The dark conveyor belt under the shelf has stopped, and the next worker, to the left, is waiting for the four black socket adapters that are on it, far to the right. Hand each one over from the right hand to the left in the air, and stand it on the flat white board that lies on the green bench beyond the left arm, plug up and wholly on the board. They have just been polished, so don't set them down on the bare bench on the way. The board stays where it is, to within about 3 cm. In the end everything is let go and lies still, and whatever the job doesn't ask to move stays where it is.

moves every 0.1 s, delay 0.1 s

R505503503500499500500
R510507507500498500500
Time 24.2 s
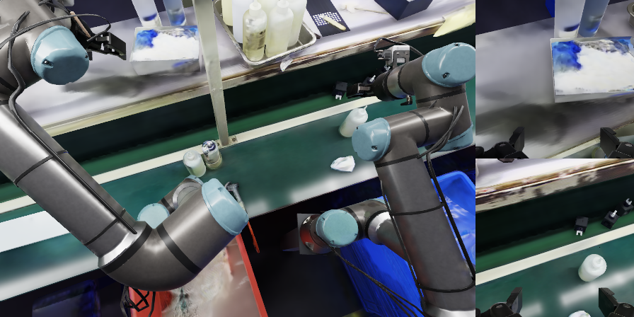C567 R598652370501588547600501497088 L415617377504589545600498496087

R522516516499495500500
R532524523499493499500
R547535533499489499500
R560543541499486500500
R570550547499484500500
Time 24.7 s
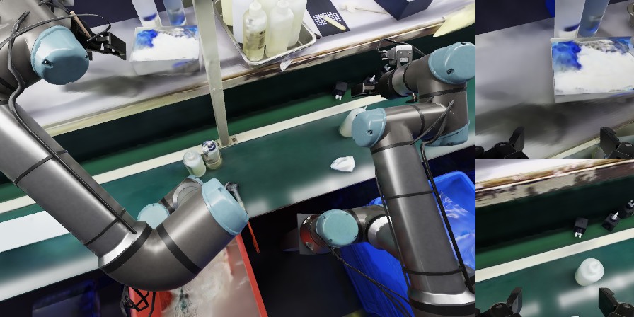C567 R606659376498588547600500504088 L415617377504589545600498496087

R576555550500482501500
R580558552501481501500
R582558553502481502500
R582559553502481502500
R582560553503481502500
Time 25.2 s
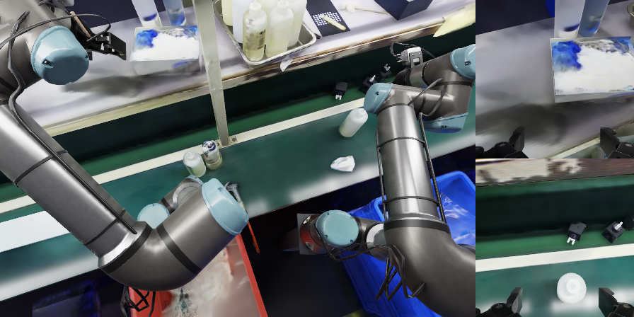C567 R629675392488589545597501523088 L415617377504589545600498496087

R582561552504480503500
R582561551504480503500
R582562551505480504500
R581563551506480504500
R578566553507481504500
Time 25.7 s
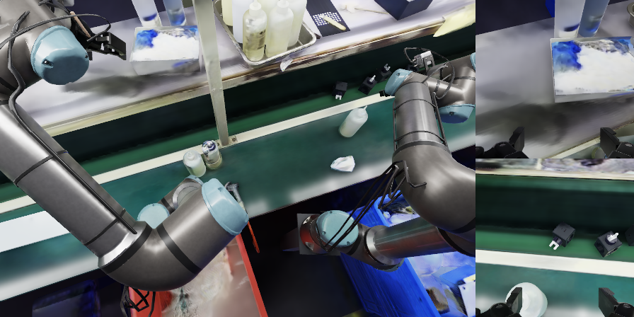C567 R653694407476586544590503543088 L415617377504589545600498496087

R575568555508481504500
R567571559509481505500
R560574562509481505500
R548573562509483506500
R538571561509484505500
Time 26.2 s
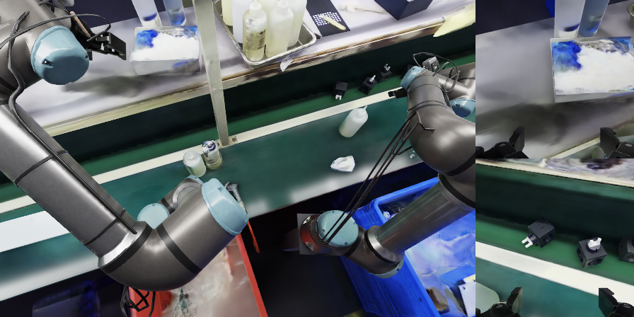C567 R673714425463581545580503560088 L415617377504589545600498496087

R527563554508487505500
R519555548507489504500
R512543538505492503500
R507533530504494503500
R504522520503496502500
